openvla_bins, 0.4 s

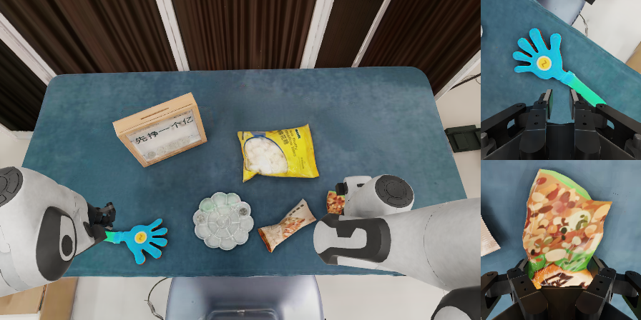R 295 188 861, 3 40 92, 100 -5 0, 71. L -336 164 728, 2 38 92, -85 49 -19, 22. Camera 892, -2 -39 -92

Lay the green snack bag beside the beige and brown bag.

128 129 128 128 128 127 255 128 128 128 128 128 128 66
